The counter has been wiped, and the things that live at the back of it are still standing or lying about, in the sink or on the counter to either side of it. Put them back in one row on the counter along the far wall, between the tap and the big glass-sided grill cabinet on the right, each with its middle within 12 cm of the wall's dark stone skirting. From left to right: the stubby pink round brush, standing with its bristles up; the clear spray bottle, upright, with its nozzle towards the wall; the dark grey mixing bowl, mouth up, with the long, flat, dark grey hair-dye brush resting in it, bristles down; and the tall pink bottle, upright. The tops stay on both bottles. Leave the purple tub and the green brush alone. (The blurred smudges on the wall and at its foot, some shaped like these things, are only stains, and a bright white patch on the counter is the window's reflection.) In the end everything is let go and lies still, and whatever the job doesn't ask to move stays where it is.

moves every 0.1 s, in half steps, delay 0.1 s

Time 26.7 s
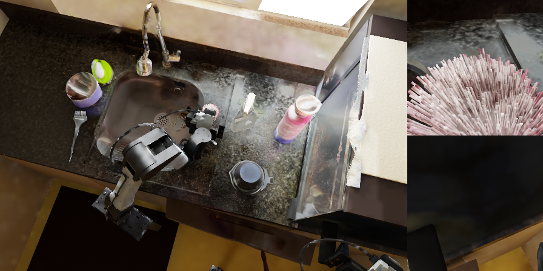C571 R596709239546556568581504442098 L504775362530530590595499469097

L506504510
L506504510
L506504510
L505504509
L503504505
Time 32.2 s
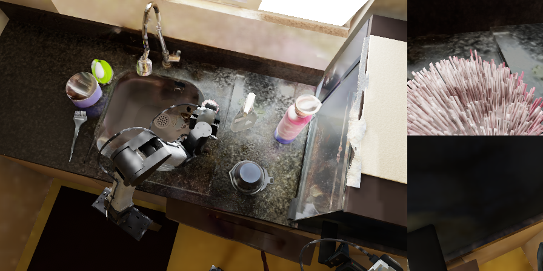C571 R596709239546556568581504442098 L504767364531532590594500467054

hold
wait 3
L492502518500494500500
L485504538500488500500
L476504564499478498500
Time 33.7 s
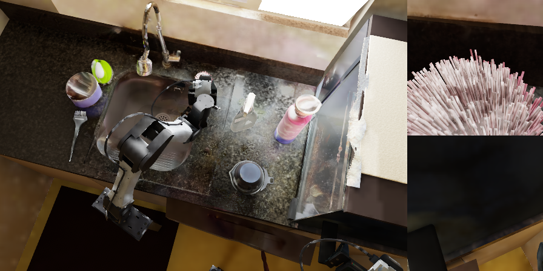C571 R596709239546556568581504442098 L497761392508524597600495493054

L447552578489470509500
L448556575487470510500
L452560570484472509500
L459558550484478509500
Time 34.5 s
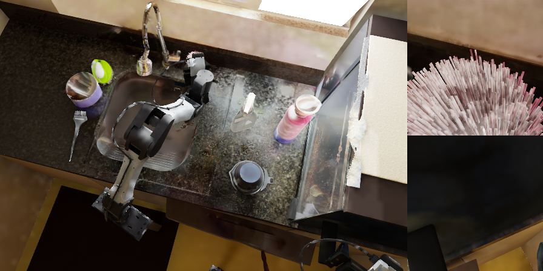C571 R596709239546556568581504442098 L489762412489525596599493513054

L474576515485488511500
L476562511489490509500
L478560506489492509500
L480564502489492509500
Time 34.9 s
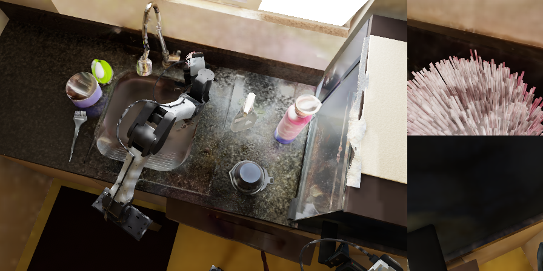C571 R596709239546556568581504442098 L488767415486527595599495515054

L482568501487494510500
L481572499487494510500
L481568499487494510500
L481560499489494509500
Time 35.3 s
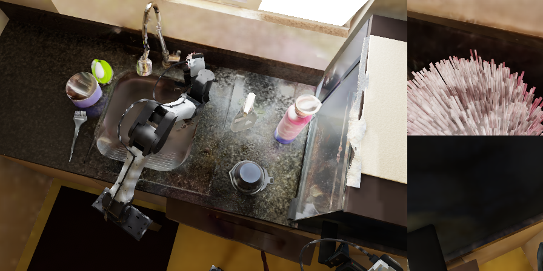C571 R596709239546556568581504442098 L488769415486528595599496516054

L483554498491494508500
L483550498491494508500
L481550499491494508500
L481550499491494508500
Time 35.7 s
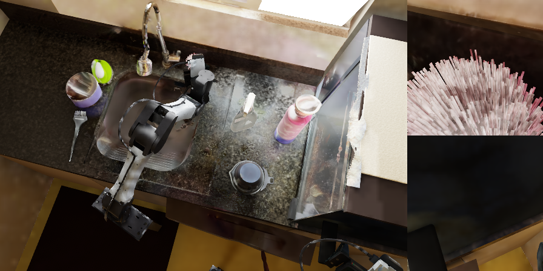C571 R596709239546556568581504442098 L488770415486528595599496516054

L483546498491494508500
L487532498494496506500
L495510498
L499504498
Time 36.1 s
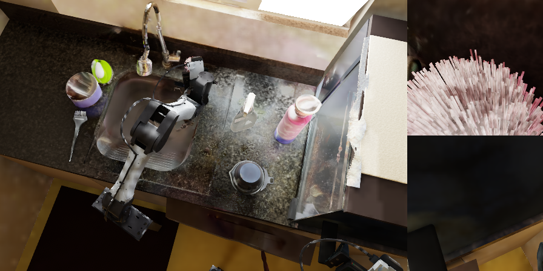C571 R596709239546556568581504442098 L486776415483531594598499518054

L499504498
hold
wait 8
L500502500498500501540
L500504500498500501540
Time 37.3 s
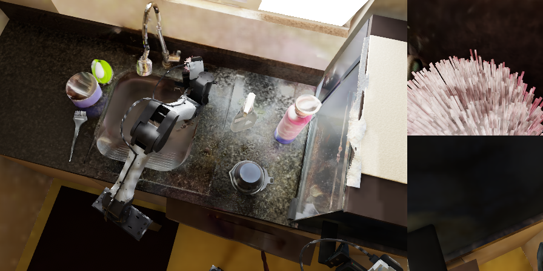C571 R596709239546556568581504442098 L486776415482531593598500519063

L500502500498500501526
L500500500500500500505
hold
hold
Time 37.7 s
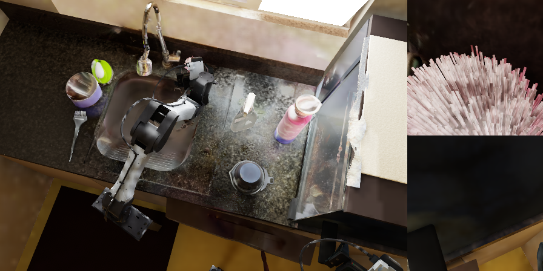C571 R596709239546556568581504442098 L486776415482531593598500519097

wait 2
L502490492
L505482484
L508460461503500498500
L512436443506500494500
L524402425510510490500
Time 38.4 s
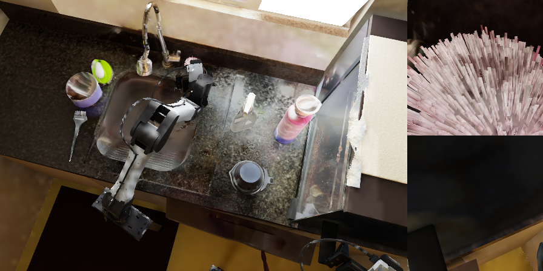C571 R596709239546556568581504442098 L484779412481534592598503520097

L544370416518522483500
L550382422519536480500
L552408434519546480500
L553440447517554486500
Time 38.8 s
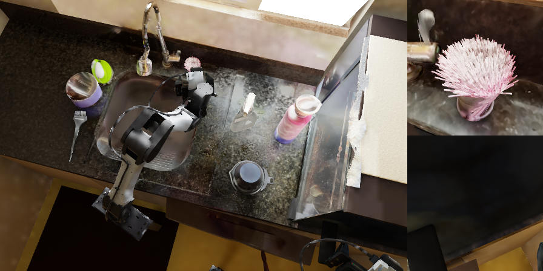C571 R596709239546556568581504442098 L487768399490532594599499510097

L557458450516558491500
L559454451518562492495
L560440452521564488495
L558424449524564486495
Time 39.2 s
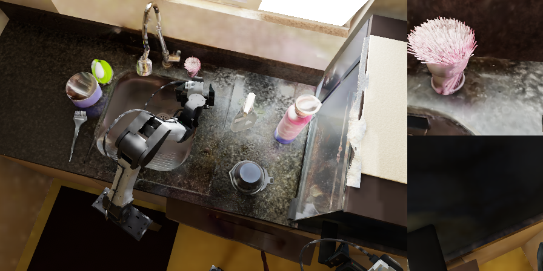C571 R596709239546556568581504442098 L492770390514532594599497486094

L556418448524562486500
L554416440525562488500
L553418436524564486500
L551420428523564487500
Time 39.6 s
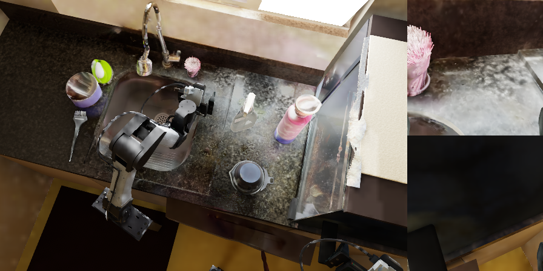C571 R596709239546556568581504442098 L496767384536528589593495464091

L551420423523564487500
L554418417523564487495
L556420411523566487495
L556424407523566487494
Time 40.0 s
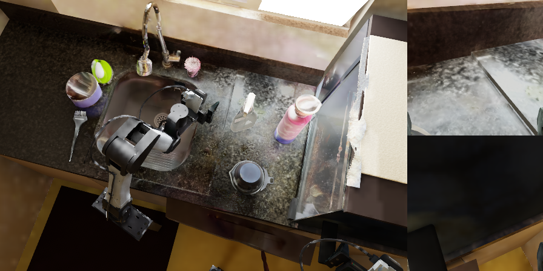C571 R596709239546556568581504442098 L501763374559523577580493441089

L554428403522564490500
L550430405522562490500
L546434410520556491500
L542440419519550489500
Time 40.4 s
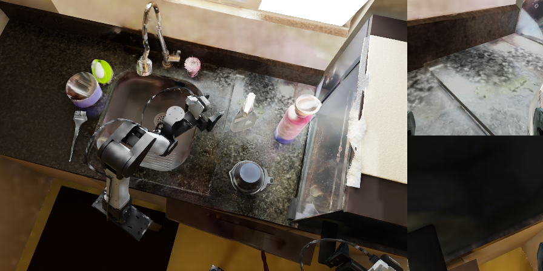C571 R596709239546556568581504442098 L508758363578517560561493421083

L530450435516538491500
L525454442514532492500
L524456445514530492500
L523454446514528492500
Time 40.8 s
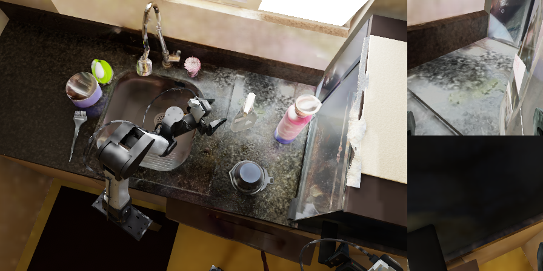C571 R596709239546556568581504442098 L512755357588514546547494412083

L522454449514526492500
L520454450514524492500
L519456453514524492500
L518458454515524494500
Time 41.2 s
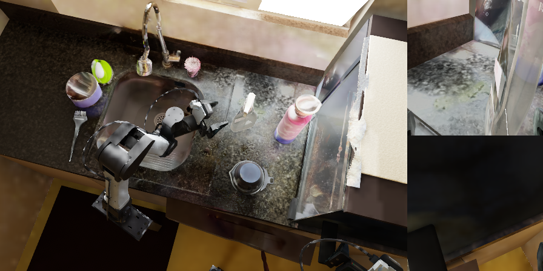C571 R596709239546556568581504442098 L514753354591513540541495409083

L516460454515522494500
L514460460512518493500
L513462465512516493500
L510462469512514493500
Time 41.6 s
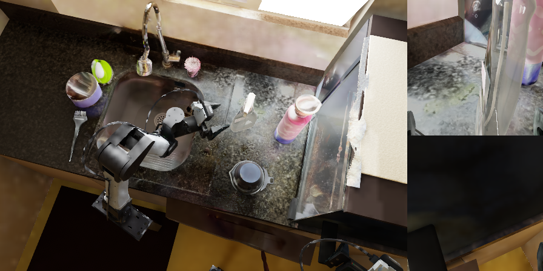C571 R596709239546556568581504442098 L515753351593512535536496407083

L508464473512512493500
L508464473512512493500
L508464473510510494500
L506468478510510494500
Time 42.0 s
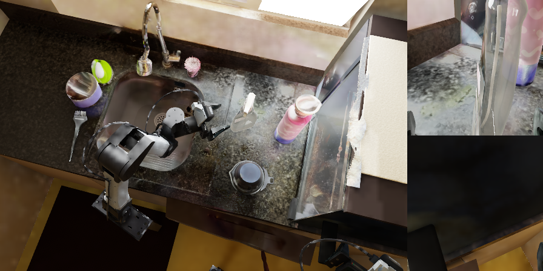C571 R596709239546556568581504442098 L516751350594510533534497406083

L505478484507506496500
L501492493
L499504498
hold
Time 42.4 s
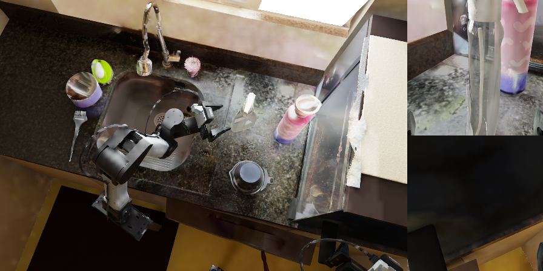C571 R596709239546556568581504442098 L516748347595507530530500405083

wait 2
L531504501
L554504502498496501500
L556504505
L551514522497492502500
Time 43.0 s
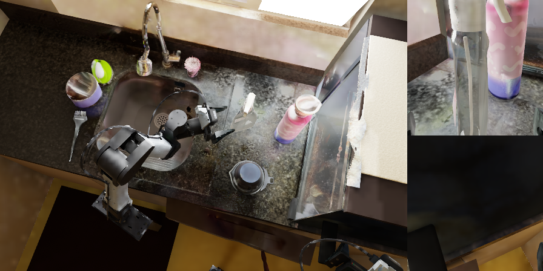C571 R596709239546556568581504442098 L520746345596506528528501404083

L539528533493490504500
L539532538491490505500
L536528532491490505500
L533526525491492505500
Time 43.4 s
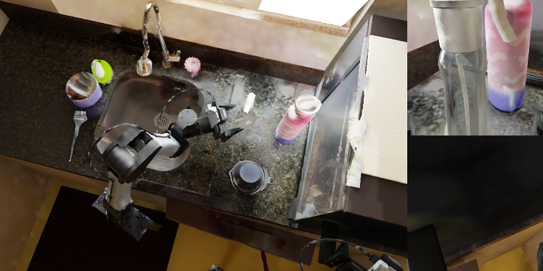C571 R596709239546556568581504442098 L528745346596504528528503404083

L524526523491494505500
L518528524491494505500
L518528524491494505500
L522528522491494505500
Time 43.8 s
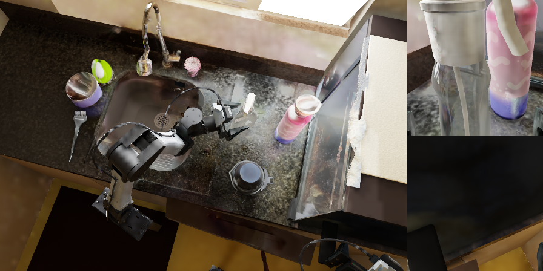C571 R596709239546556568581504442098 L532745348596504528528503404083

L523526521491494505500
L521528521491494505500
L512528518491494505500
L507528517491494505500
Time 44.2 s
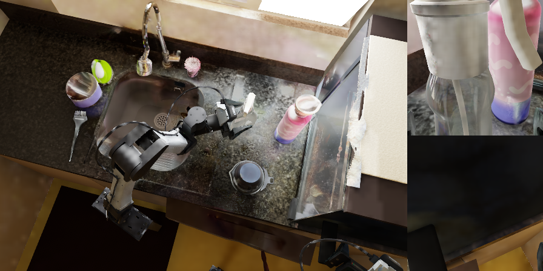C571 R596709239546556568581504442098 L535745349596504528528503404083

L504528516491494505500
L504526516493494504500
L506526515493494504500
L505522513493494504500
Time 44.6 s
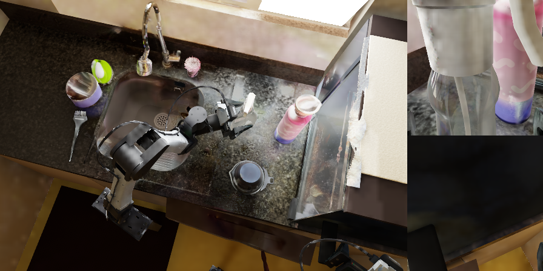C571 R596709239546556568581504442098 L535746349596504529529502404083

L502514508494496501500
L500502504
hold
hold
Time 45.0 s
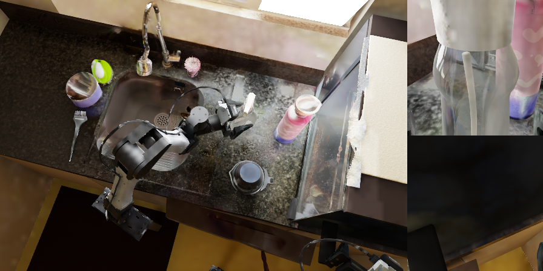C571 R596709239546556568581504442098 L535749350595507531531500405083

hold
hold
L500500500502500499460
L500500500502500499460
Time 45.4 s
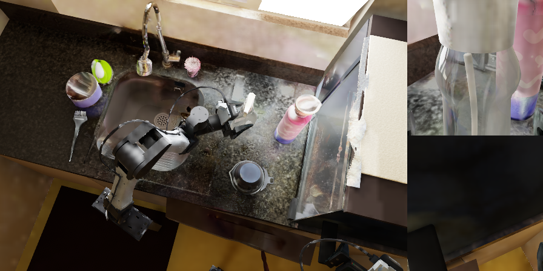C571 R596709239546556568581504442098 L535749351595507531531499405074

L500498500502500499460
L500494500502500499477
L500494500502500499488
L500496500502500499490
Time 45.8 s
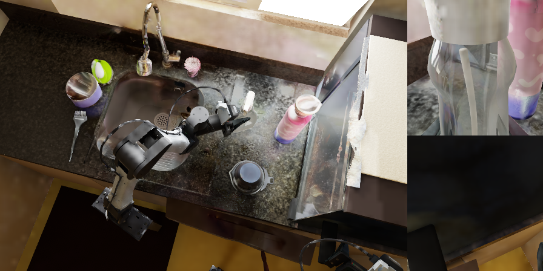C571 R596709239546556568581504442098 L535750351595507532532499405032

L499496498502502499490
L499496498502502499491
L500486500
L500476500
L499450498
L499428498
L498430497
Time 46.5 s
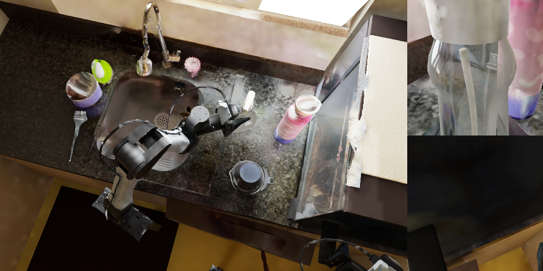C571 R596709239546556568581504442098 L535749351594509532532498405032

L499434498505500497490
L500448500506500494490
L500460500504500495490
L500458500506500494490
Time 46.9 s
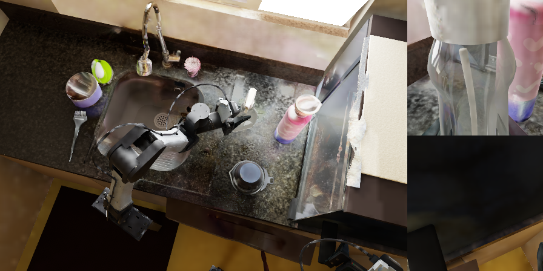C571 R596709239546556568581504442098 L535746351594511531532497405032

L500454500508500493490
L500454500509500492490
L500460500508500493490
L500476500506500494490
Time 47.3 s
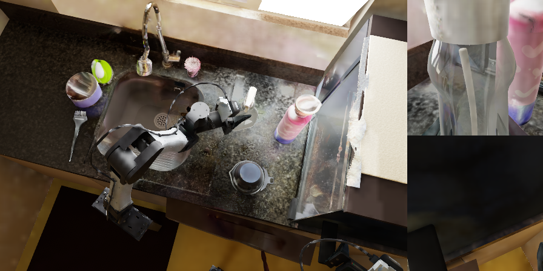C571 R596709239546556568581504442098 L535743351594509532532498405032

L500494500
hold
hold
L500504500
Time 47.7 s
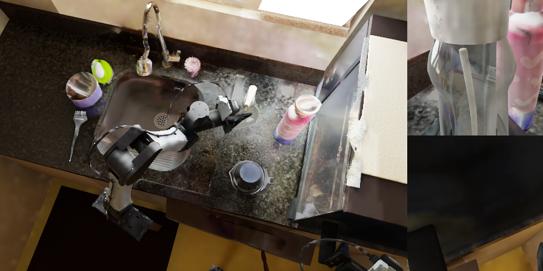C571 R596709239546556568581504442098 L535740351595507532532499405032

L500506500
L500508500
L500510500
L500512500
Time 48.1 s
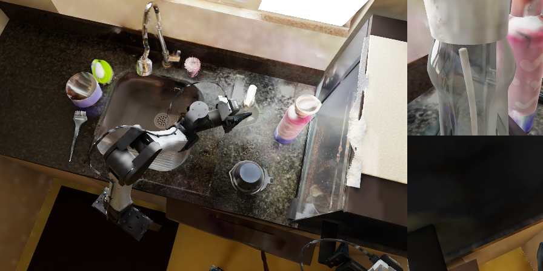C571 R596709239546556568581504442098 L535739351595506532532500405032

L500512500
L500512500
L500512500
L500512500
L500512500
L500510500
L500508500
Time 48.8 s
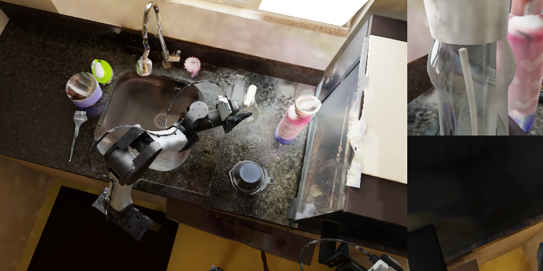C571 R596709239546556568581504442098 L535740351595506532532500405032

L500504500
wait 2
L500502500498494501490
L498502501498486501490
L498502501498474501490
L497500502497462499490
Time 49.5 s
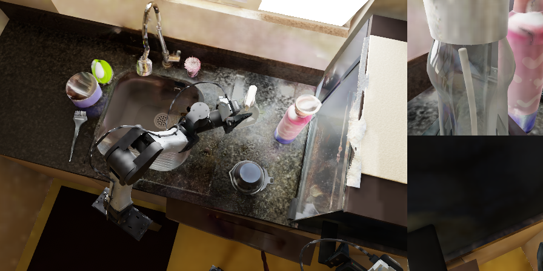C571 R596709239546556568581504442098 L536741351594507534534500406032

L495490507498452497490
L490476515499446494490
L484466520501440490490
L479462523500438488490
